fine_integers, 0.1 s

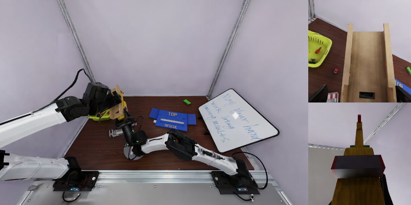R 272 195 222, 73 38 57, -11 89 -45, 44. L 305 242 287, 89 -5 -46, 17 -89 42, 91. Camera -171 0 651, 78 1 -63, 0 -100 -1
27242,19492,22235,-4876,8390,-885,4389,30482,24169,28661,24107,5337,14476,9087

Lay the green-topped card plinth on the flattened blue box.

27244,19492,22243,-4894,8383,-884,0,30463,23373,28425,24124,4952,14175,5052
